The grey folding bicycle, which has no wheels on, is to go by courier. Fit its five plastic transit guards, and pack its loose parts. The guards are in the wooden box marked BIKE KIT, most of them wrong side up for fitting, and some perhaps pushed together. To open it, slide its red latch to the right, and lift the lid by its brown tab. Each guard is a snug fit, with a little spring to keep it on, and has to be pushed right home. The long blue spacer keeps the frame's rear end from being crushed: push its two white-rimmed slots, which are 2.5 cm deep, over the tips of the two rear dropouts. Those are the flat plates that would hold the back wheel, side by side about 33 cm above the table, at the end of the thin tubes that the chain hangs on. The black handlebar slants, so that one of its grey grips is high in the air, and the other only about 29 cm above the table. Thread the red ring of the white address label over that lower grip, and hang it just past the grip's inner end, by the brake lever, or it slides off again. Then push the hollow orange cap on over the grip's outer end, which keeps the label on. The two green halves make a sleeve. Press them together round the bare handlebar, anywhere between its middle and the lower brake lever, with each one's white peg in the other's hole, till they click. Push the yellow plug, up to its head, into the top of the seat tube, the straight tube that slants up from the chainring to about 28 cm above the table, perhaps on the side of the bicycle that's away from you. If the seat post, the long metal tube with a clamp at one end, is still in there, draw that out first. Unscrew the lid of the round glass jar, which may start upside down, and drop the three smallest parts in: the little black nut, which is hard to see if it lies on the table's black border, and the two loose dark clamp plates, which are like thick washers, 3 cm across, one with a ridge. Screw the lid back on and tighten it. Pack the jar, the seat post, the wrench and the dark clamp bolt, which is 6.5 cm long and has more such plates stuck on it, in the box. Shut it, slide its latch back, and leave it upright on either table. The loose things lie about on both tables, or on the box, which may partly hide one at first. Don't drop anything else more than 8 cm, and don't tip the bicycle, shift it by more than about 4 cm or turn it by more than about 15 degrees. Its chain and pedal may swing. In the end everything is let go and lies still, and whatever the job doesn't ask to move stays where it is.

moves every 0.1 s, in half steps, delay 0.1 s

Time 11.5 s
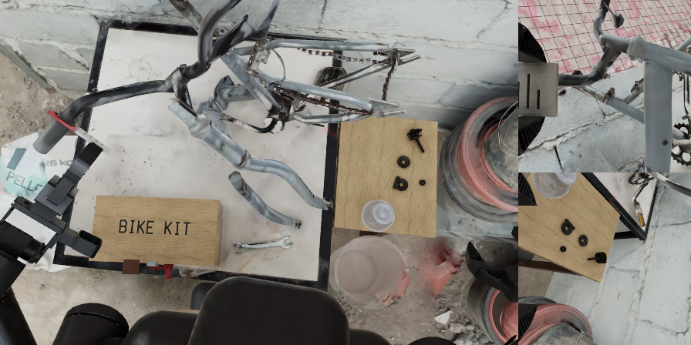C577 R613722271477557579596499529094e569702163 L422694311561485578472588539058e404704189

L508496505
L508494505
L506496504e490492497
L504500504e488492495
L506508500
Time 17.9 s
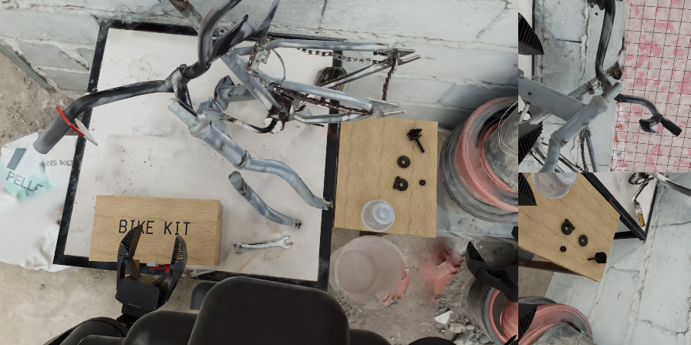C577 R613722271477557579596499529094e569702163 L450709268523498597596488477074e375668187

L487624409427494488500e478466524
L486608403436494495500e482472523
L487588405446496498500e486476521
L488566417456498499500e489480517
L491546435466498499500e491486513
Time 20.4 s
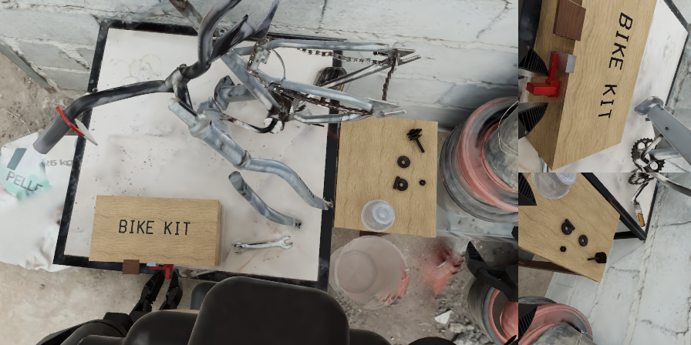C577 R613722271477557579596499529094e569702163 L448744248518556581597475496029e372664192

L520498502
L520498502
L522498500
L524498500
L522498500
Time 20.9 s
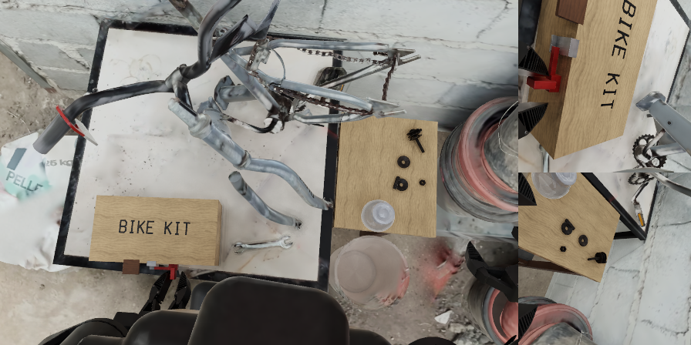C577 R613722271477557579596499529094e569702163 L453744248518556581597475496029e374666189

L522498502
L506496498
L490494497
L486496495
L489496493
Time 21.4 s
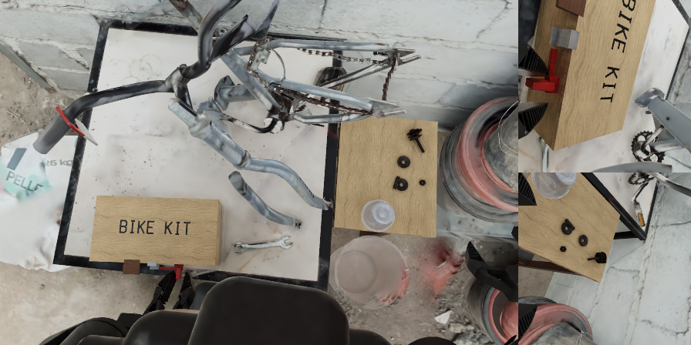C577 R613722271477557579596499529094e569702163 L453743248518556581596474496029e374666188

L491496489
L493494489
L493496491
L495494486
L496488480
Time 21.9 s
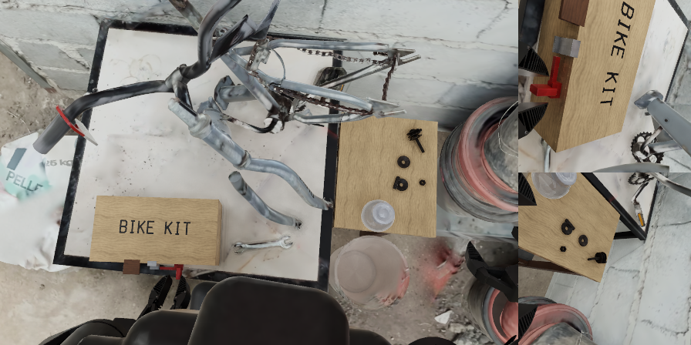C577 R613722271477557579596499529094e569702163 L452741246518555581597474496029e373664189

L494488475500500500471
L494488473498500500471
L497496482498500500481
L501500492
hold
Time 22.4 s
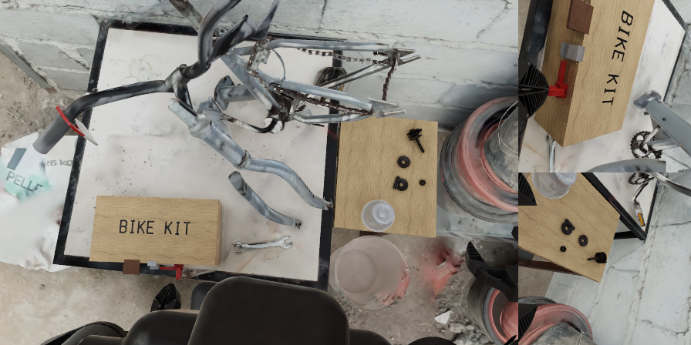C577 R613722271477557579596499529094e569702163 L450738242518556581597474496000e373662188

hold
L474510504507500509500e503498490
L413530513522496528500e512494469
L360542515531494545500e522488454
L373534504523496540500e517488461
L436516499510498521500e507492483
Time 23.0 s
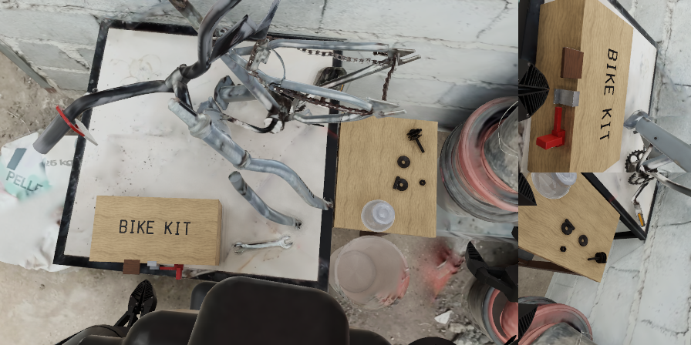C577 R613722271477557579596499529094e569702163 L430744243505544590600498496000e375661183

L484504501502498506500
hold
hold
hold
hold
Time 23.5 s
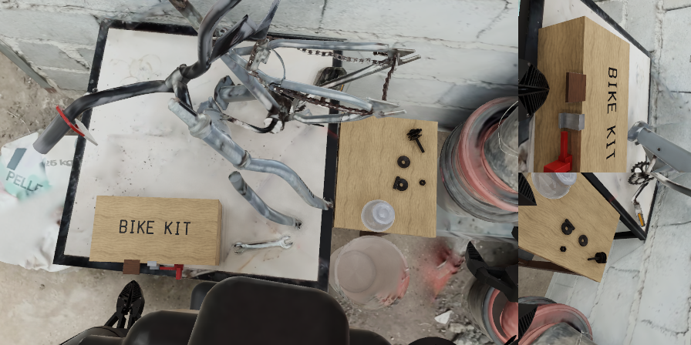C577 R613722271477557579596499529094e569702163 L428745243503543590600500497000e376660182

L499500512
L498502524
L500500530
L501500532
L504496530
L504492530
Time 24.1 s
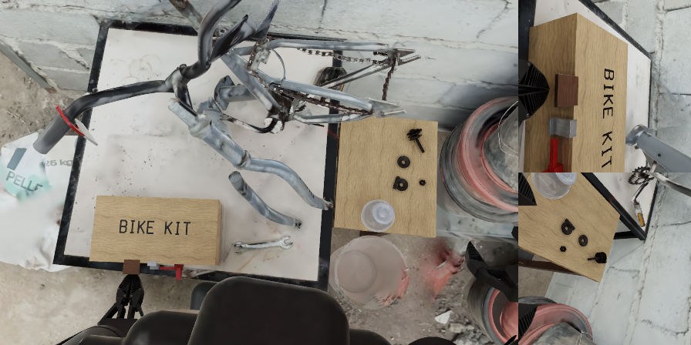C577 R613722271477557579596499529094e569702163 L427745249502544590600501497000e374660184

L502482520504502498500
L501472510
L502470502
L502468502504500500500
L502470504
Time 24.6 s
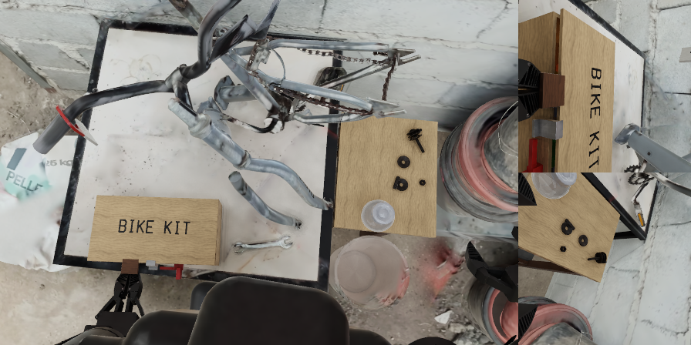C577 R613722271477557579596499529094e569702163 L427740252502541591600501497000e372658188

L502470504
L504470506504502498500
L504470506
L502470506
L503470508504500498500
